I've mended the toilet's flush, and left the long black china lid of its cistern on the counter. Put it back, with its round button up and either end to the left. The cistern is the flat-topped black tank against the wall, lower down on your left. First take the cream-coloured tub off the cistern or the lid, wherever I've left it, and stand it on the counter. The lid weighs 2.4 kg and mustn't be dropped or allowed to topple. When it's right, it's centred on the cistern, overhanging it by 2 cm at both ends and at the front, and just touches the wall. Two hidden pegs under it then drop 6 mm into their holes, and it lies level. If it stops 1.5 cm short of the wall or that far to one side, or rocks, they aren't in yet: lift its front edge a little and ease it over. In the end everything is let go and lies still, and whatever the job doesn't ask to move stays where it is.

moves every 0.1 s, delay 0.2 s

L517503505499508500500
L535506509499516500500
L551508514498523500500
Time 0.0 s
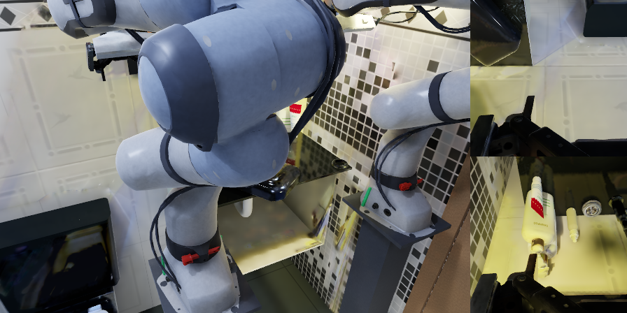C530 R558566530480587545409500460088e636523401 L421568465482589543409502458088e496524336

L563509516498528500500
L567508515499529500500
L568507513500530500500
L567506510500529500500
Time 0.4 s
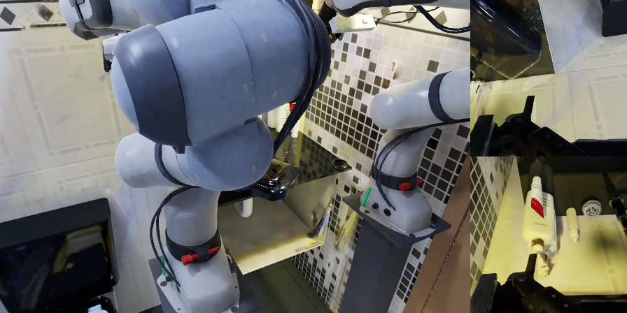C530 R558566530480587545409500460088e636523401 L435572470491590542402500479088e490524333

L566506509500529500500
L565506508500529500500
L565506509500529500500
L559506508499527500500
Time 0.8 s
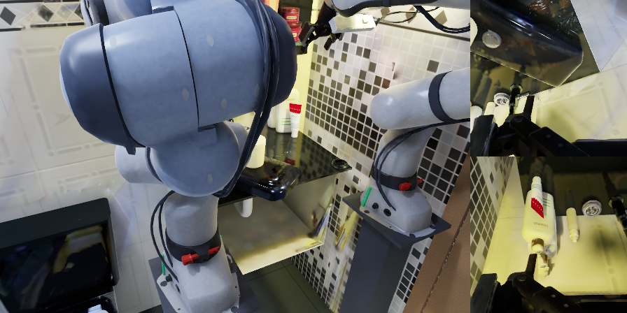C530 R558566530480587545409500460088e636523401 L453574474503591542400500506088e480524331

L553506508499525500500
L536504506499517500500
L521502505499511499500
L510500504500506499500
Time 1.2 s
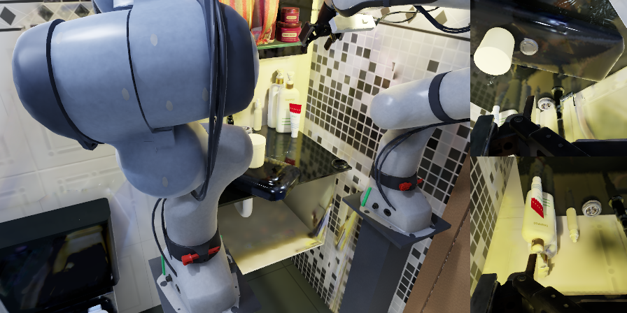C530 R558566530480587545409500460088e636523401 L468576476512591539404500529088e472523331

L505498504501504499500
L505496504501503499500
L504496504
L503496503
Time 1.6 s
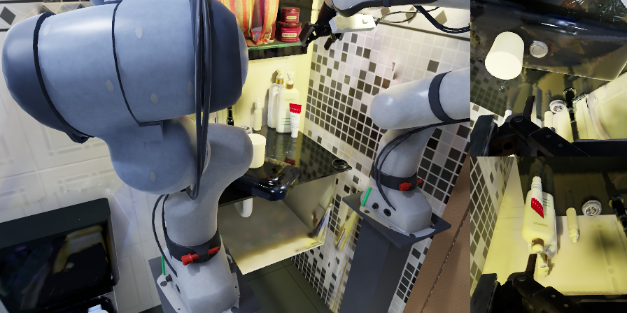C530 R558566530480587545409500460088e636523401 L470577476513592538405500533088e470522331

L502497503
L501498503
L501499502
hold
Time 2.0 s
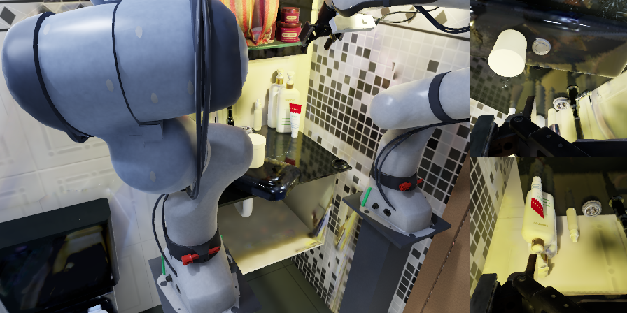C530 R558566530480587545409500460088e636523401 L471576477514591538406500534088e470522332

hold
hold
hold
hold
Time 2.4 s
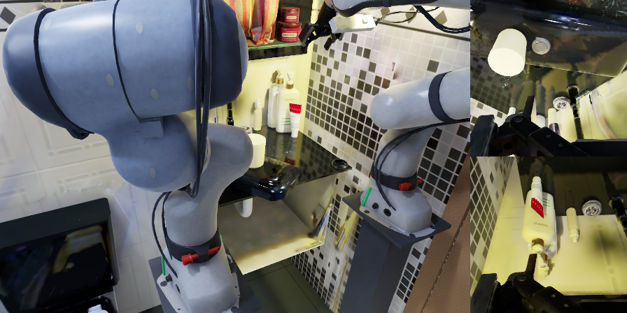C530 R558566530480587545409500460088e636523401 L471576477514591538406500534088e470521332

L516515502499505501500
L531531505498510502500
L543545507496514502500
L549555508495516502500
L550558508494516502500
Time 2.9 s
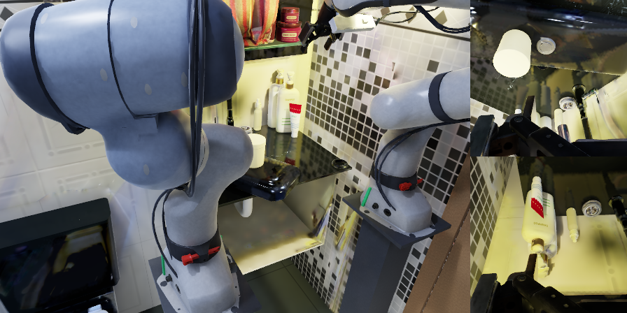C530 R558566530480587545409500460088e636523401 L477581478516592536409499541088e468519335

L549557509495516503500
L548556509495516503500
L547555508495517503500
L534553509496512502500
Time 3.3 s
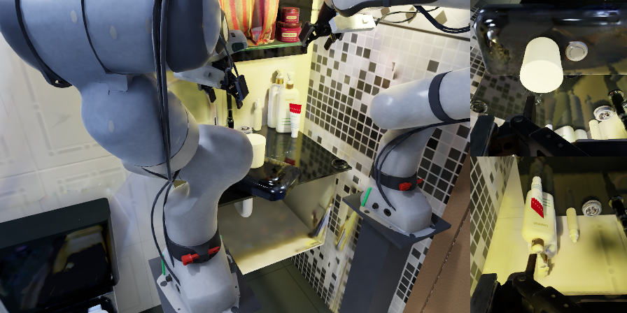C530 R558566530480587545409500460088e636523401 L493597481519594529417500556088e463511347

L522552510497507501500
L510542508498503501500
L503534506
L500520502
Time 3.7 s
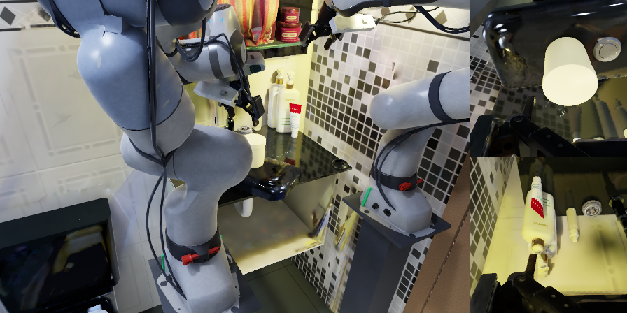C530 R558566530480587545409500460088e636523401 L503612484520595524423500564088e463503362

L499509499
L498502498
L498498497
L498498497
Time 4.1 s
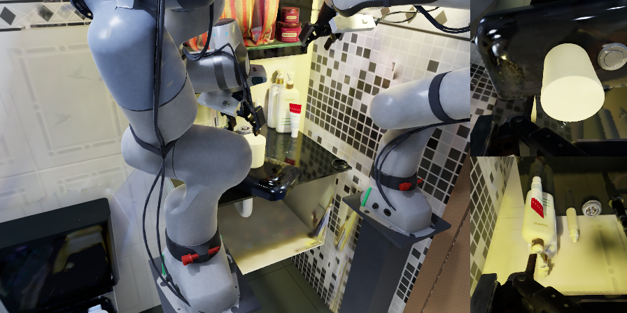C530 R558566530480587545409500460088e636523401 L503617485519595523423500564088e465500370

L498498497
L498498497
L498498497
L499498497
L499498497
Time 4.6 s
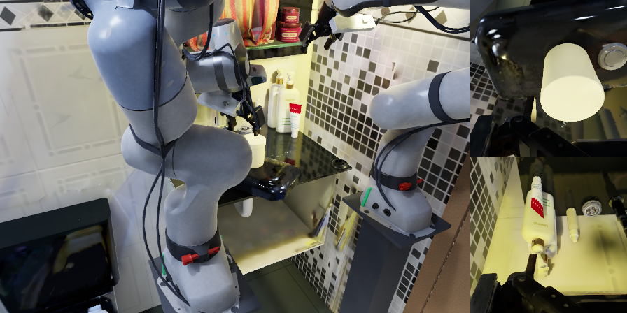C530 R558566530480587545409500460088e636523401 L503617485520595523424500564088e465501370

L500498497
L500499497
L500499497
hold
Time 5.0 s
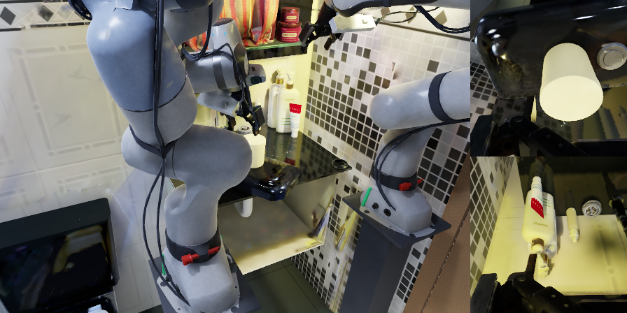C530 R558566530480587545409500460088e636523401 L503617485520595523424500564088e464501369

hold
hold
hold
hold
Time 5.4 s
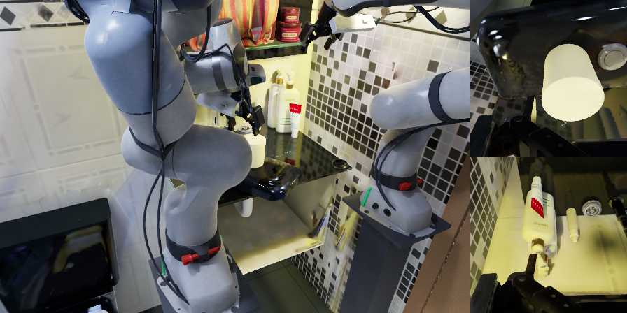C530 R558566530480587545409500460088e636523401 L503616484520595524424500565088e464501368

L503513503
L505525505
L506538507
L506548509
L507551513
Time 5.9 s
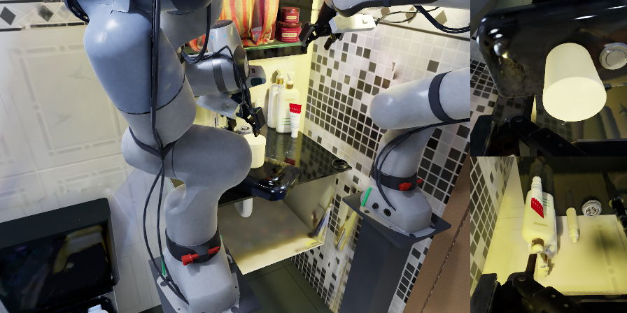C530 R558566530480587545409500460088e636523401 L504619484521594525423500564088e464500371

L509550517497500502500
L511542521498500502500
L514534525498500502500
L513524526
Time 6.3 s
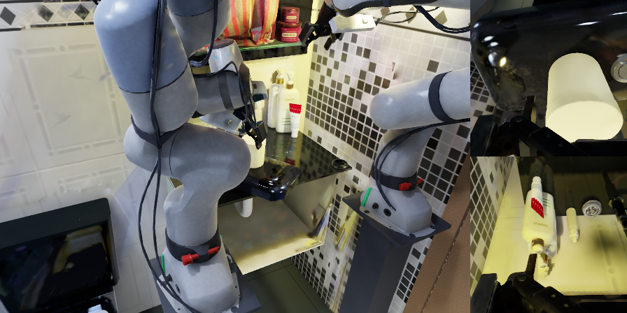C530 R558566530480587545409500460088e636523401 L506631485522594525423501564088e467498384

L512518524
L507513519
L504510514
L501509511
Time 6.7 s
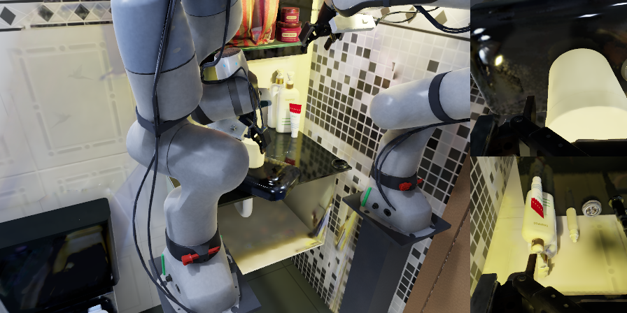C530 R558566530480587545409500460088e636523401 L510635489521595524423501564088e470498394

L500508509
L500508508
L501508508
L501507507
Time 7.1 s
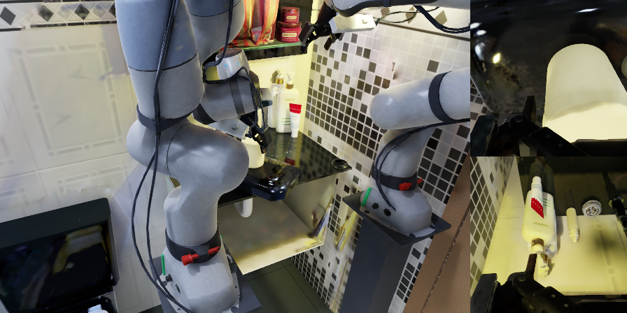C530 R558566530480587545409500460088e636523401 L510635490521595524423501564088e472498396

L501506506
L500504503
L500502501
hold
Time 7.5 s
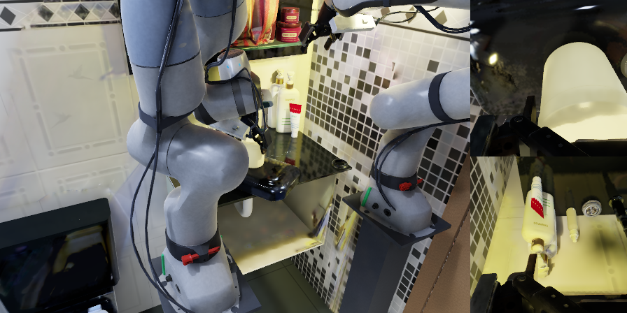C530 R558566530480587545409500460088e636523401 L510637492520595524423500564088e473498399

L500498498
L500497498
L500497498
L500497498
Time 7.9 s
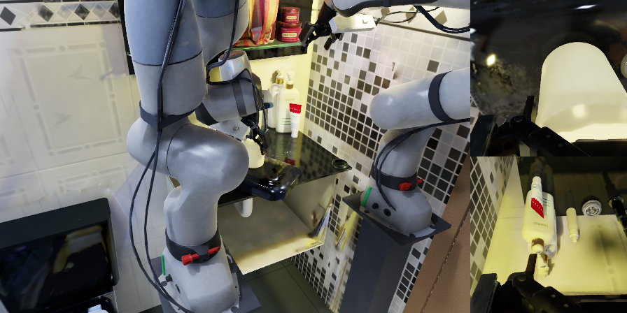C530 R558566530480587545409500460088e636523401 L510638493520595524423500564088e474498400

L500497498
L500497498
L500497498
L500497498
L500497498
L500498498
L500499497
L499500497
L499500497
L499500498
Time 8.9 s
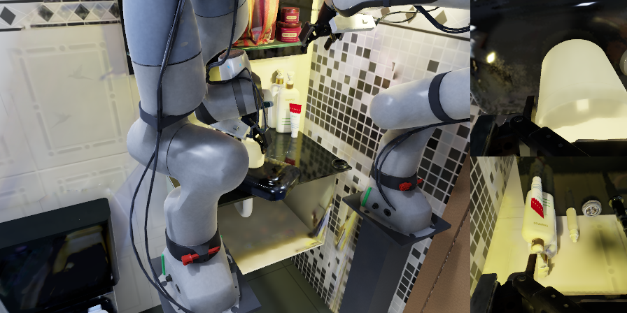C530 R558566530480587545409500460088e636523401 L510637493520595524423500564088e474498399

hold
hold
hold
hold
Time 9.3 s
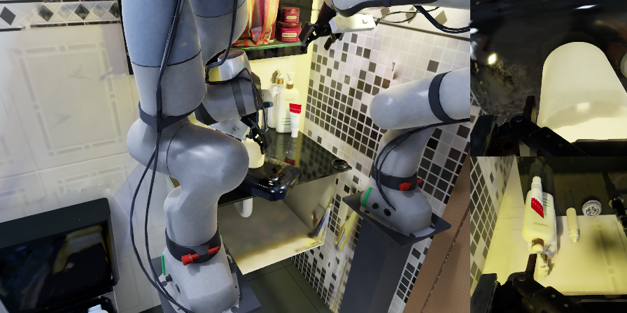C530 R558566530480587545409500460088e636523401 L510637492520595524423500564088e473498399

L500501500500500500460
L500501500500500500460
L500501500500500500460
L500501500500500500460
L500500500500500500460
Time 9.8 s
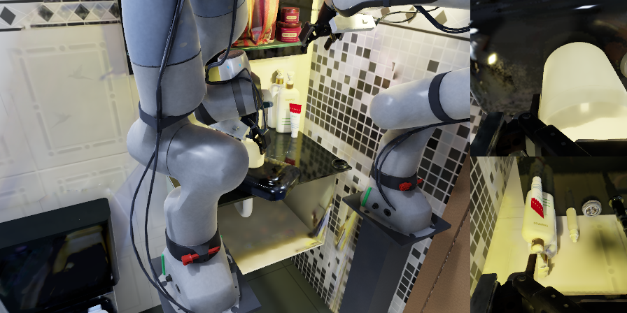C530 R558566530480587545409500460088e636523401 L510637492520595524423500564079e473498399

L500500500500500500460
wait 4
L502490500
L505480500
L507470500
L507462501
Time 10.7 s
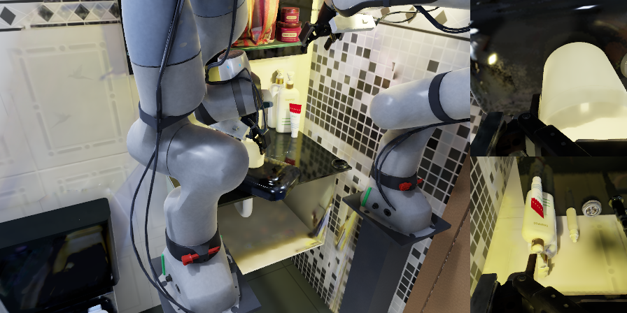C530 R558566530480587545409500460088e636523401 L511637492520595524424500565079e473498397

L503468502
L500477503
L498487503
L497495503
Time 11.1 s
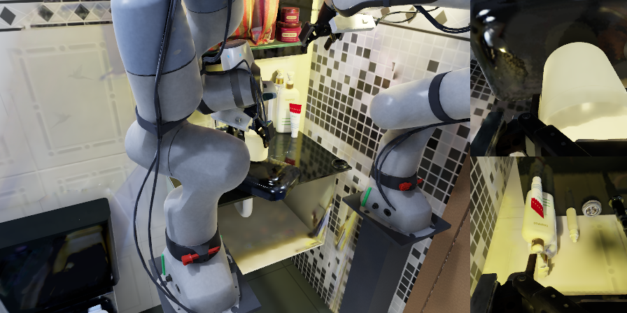C530 R558566530480587545409500460088e636523401 L513628491522595524424501565079e470498391

L497498502499498503490
L498498502
L499498502
L501497503
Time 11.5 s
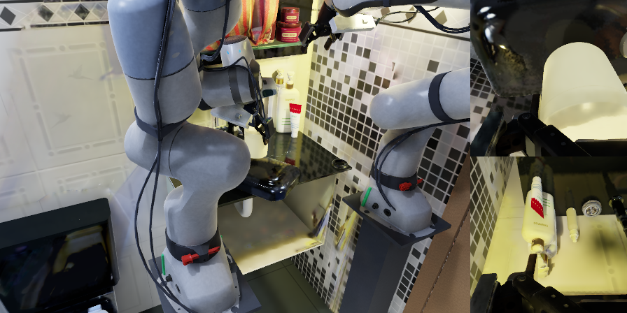C530 R558566530480587545409500460088e636523401 L512628491520595523424500565079e470498389

L501497503
L502498503
L501499502
hold
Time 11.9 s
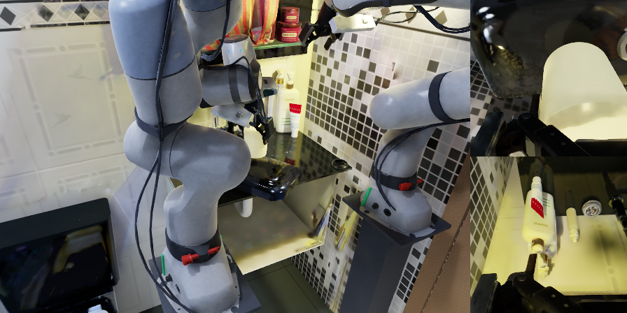C530 R558566530480587545409500460088e636523401 L512627492520595524423500564079e470498389

hold
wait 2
L517502510
L534503521
L550505530
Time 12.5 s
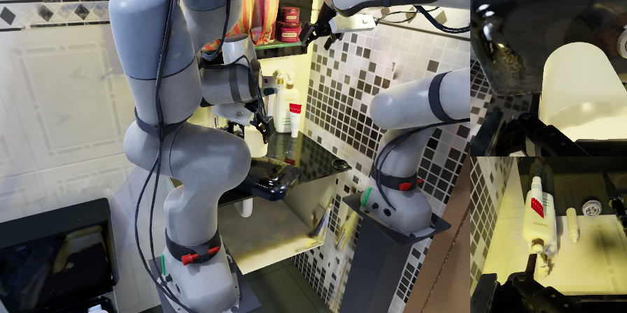C530 R558566530480587545409500460088e636523401 L513627492520595524423500564079e471498390

L560510537
L563515541
L563518543
L563519543
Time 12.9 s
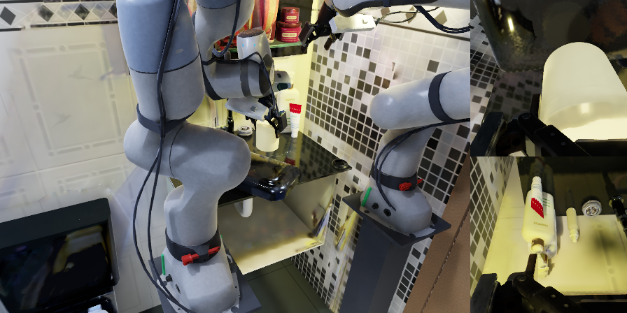C530 R558566530480587545409500460088e636523401 L526624499520595525423499564079e475498397

L563519543
L560522539
L557525536
L543542526
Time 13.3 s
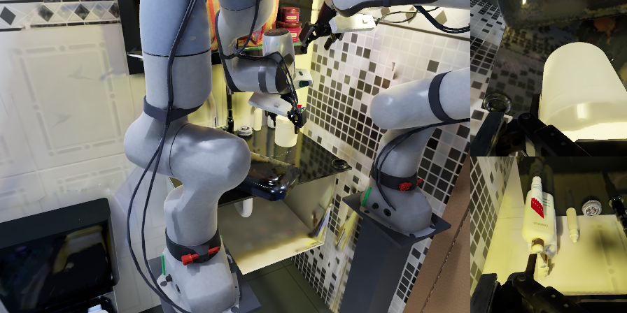C530 R558566530480587545409500460088e636523401 L543626510519595525423499564079e483502410

L530557517
L517563509
L511562506
L508552505
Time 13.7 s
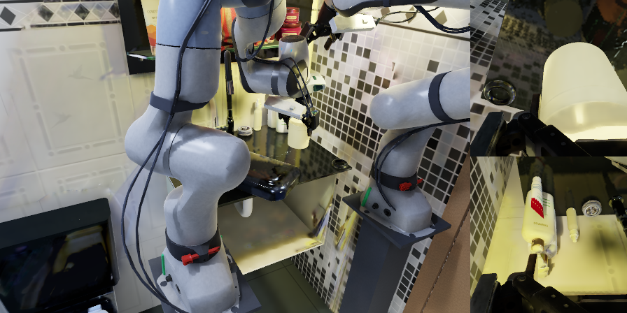C530 R558566530480587545409500460088e636523401 L552636515519595523423500564079e489507422

L507542504
L507532504
L506526504
L506521504
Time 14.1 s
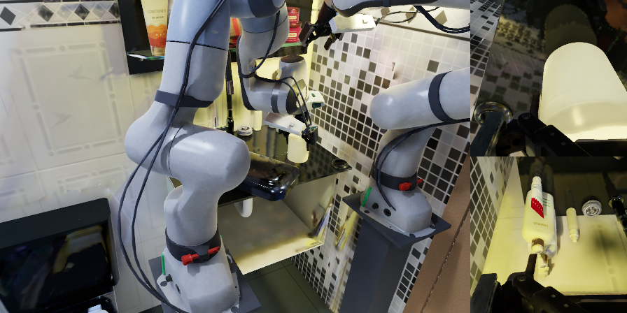C530 R558566530480587545409500460088e636523401 L553648516519596522423501564079e493512430

L505518503
L505516503
L504514502
L504513502
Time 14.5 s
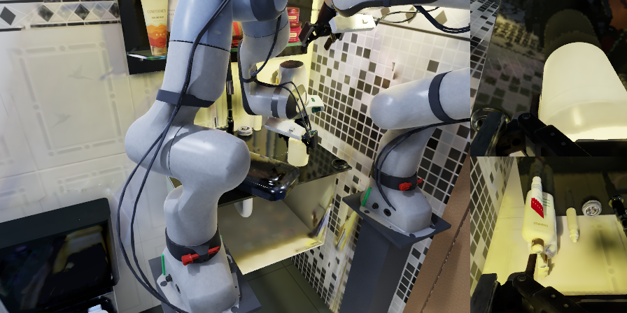C530 R558566530480587545409500460088e636523401 L553651516519596522423501564079e494513432

L504512502
L504512502
L504512502
L504511501
L503509501
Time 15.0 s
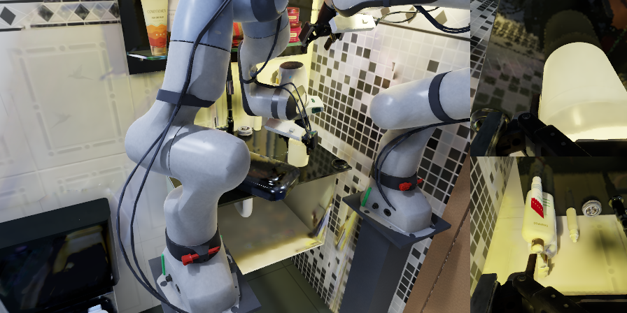C530 R558566530480587545409500460088e636523401 L553652516519595523423500564079e495514433

L502505501
hold
hold
L498501498
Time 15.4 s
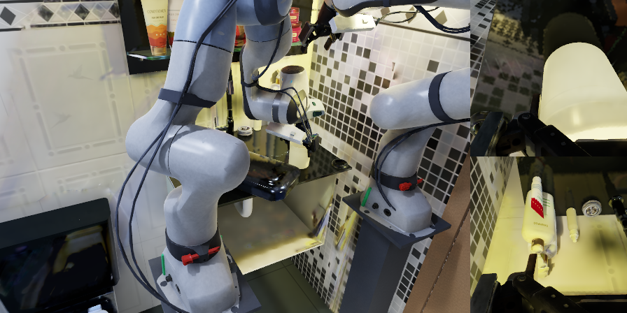C530 R558566530480587545409500460088e636523401 L554654517520595524423500564079e496515434

L498501498
L498501498
L498501498
L498501498
L498501498
L498501498
L498501498
L498501498
L498501498
L498501498
L498501498
L498501498500500500514
L498501498500500500510
L498501498500500500510
L498501499500500500508
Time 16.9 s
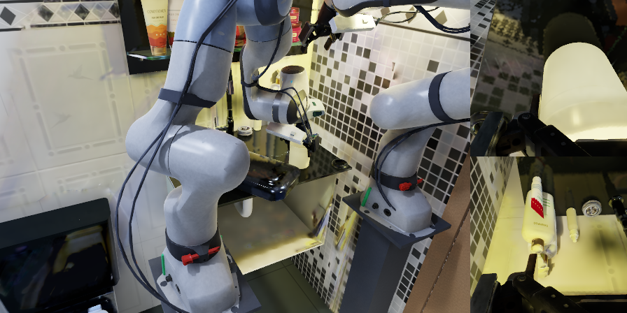C530 R558566530480587545409500460088e636523401 L554654517520595524423500564080e496515434

L501498501
L504495503
L504495503
L504495503
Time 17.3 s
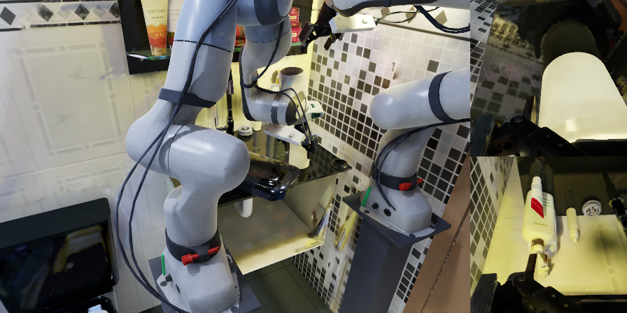C530 R558566530480587545409500460088e636523401 L553655516519595523423500564088e496515434

L504495503
L504496503
L503497502
L496494493
L489491486
L481478477
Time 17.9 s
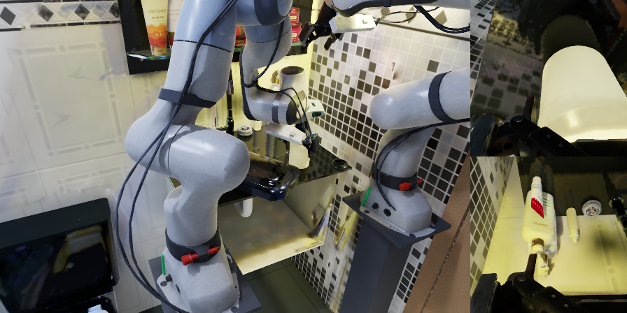C530 R558566530480587545409500460088e636523401 L554654517520595524423500564088e496515433

L474465470
R496515503496491495500 L471448467
R493529506493482490500 L470436465
R489543508489475486500 L456440461498500500500
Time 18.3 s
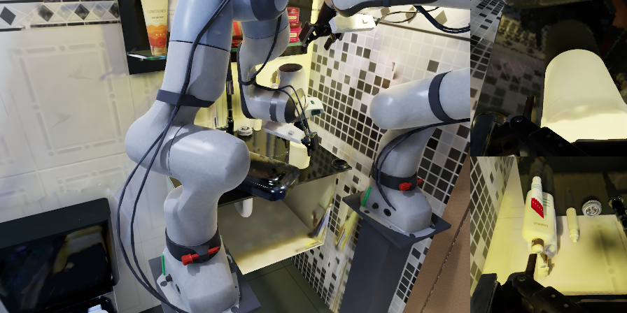C530 R558566530480587545409501459088e636522403 L551648513521595525423500564088e492510427

R486550511487471484500 L443448458497499499500
R484552513486470483500 L431462455497499498500
R482549516487469482500 L424473454497498497500
R480545516488469483500 L424484454497496494500
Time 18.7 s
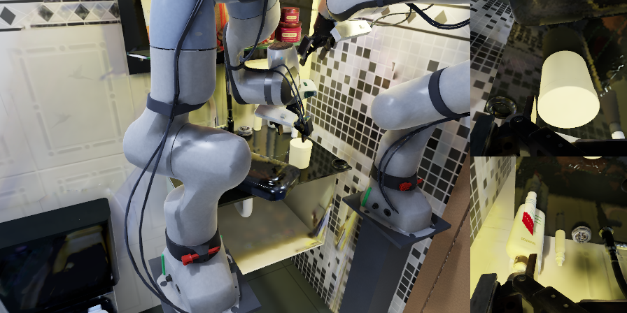C530 R556580531483594530423506436088e634514413 L540631505522595524422502562088e483502411

R478542516489468483500 L425490455496495492500
R475539512493467486500 L427495456496494490500
R473537509497465489500 L430496457495493489500
R471534505500464492500 L433496457496493488500
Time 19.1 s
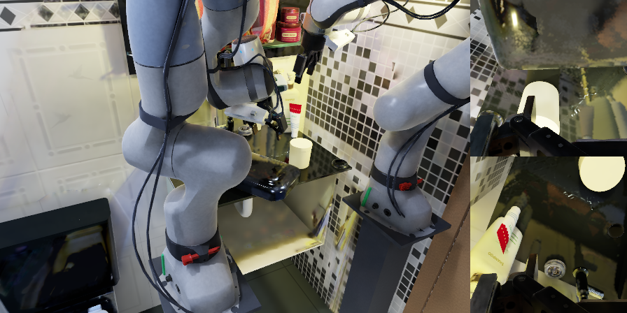C530 R551594533491599514449507415088e629504430 L516628496525594523418508557088e474498394

R470533501501463493500 L436496458496493487500
R470531498502463494500 L437496460497493486500
R469531497502463495500 L438496463497493485500
R469532498502463495500 L441496468496490482500
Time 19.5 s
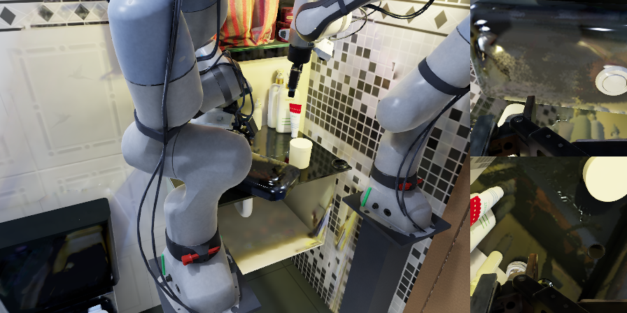C530 R543605532493599510483509402088e622500442 L494630486532593520415519549088e467498383

R470533498502463495500 L444497472495488479500
R471536498502463494500 L445499477495486477500
R471537498502463494500 L446501481495485476500
R472540497503464497500 L446502486495484476500e494497525
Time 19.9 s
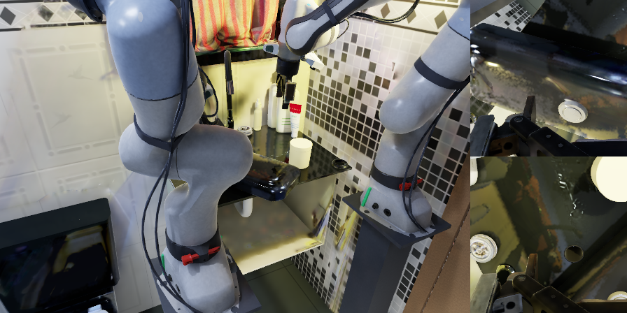C530 R534615529493599509521510403088e616498450 L475630477545587519414537535088e462499376

R472542497503464500500 L444504490494484477500e494495544
R475546495503463502500 L440508493492484477500
R478549492503463503500 L437512494491484478500
R479551488502464504500 L435514495491484478500
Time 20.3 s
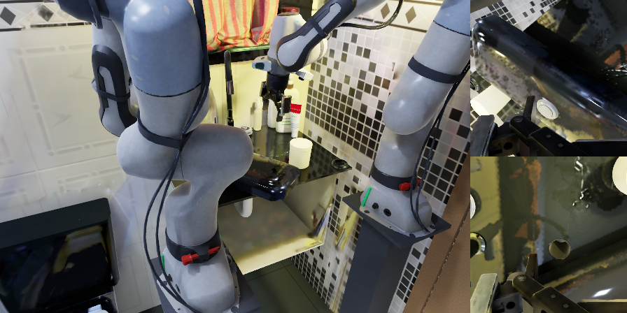C530 R526626528492599509555512418088e607498458 L459630471561575523421559517088e459500380

R479551486501465505500 L434516495491484478500
R484552487501476504500 L433516495492485478500
R490554489501486502500 L432517494492485479500
R495551492501494500500 L431519494492485479500
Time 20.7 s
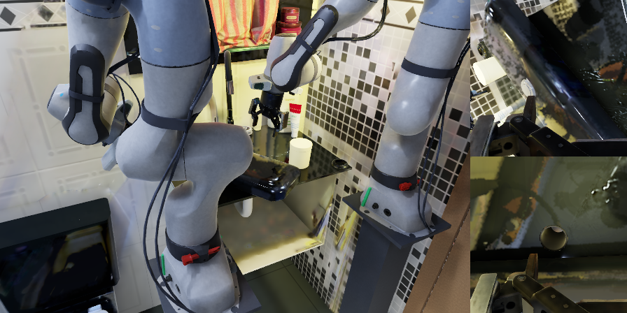C530 R520641524484599506580517442088e596500465 L442631468573562529436577498088e455501399

R497547492 L431519494492484479500
R496536494 L450517498495489486500
R495527496 L468514501498494492500
R495515499 L486509506501498497500
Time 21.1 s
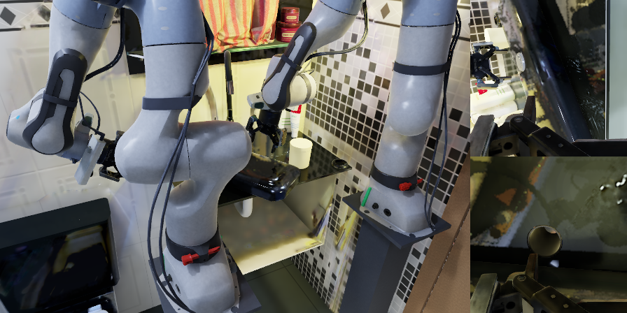C530 R519655521484599506583516446088e584504470 L424634464579549536455587480088e447508421

R495507502 L495502511503500499500
R496502504 L498497511505499500500
R496499503 L497496509505499500500
R497499503 L497498506504499500500
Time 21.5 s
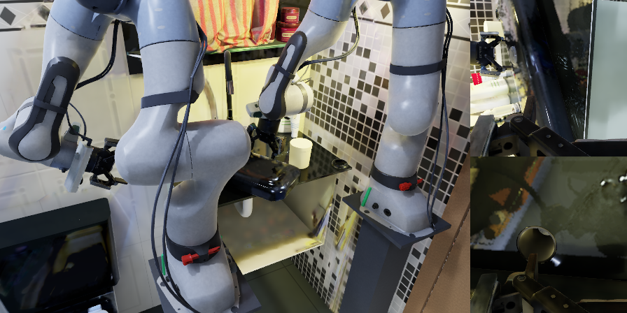C530 R519659520485599506583516447088e579506472 L421637464580548535457588477088e443513428

R497500502 L498500502
R498500501 L498501500
L498502499
L498502498
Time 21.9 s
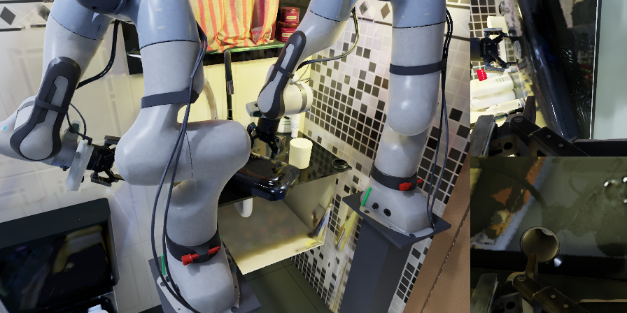C530 R518659520484598506583517447088e579506473 L420636466580547537457588480088e443514429

L499502498
hold
hold
hold
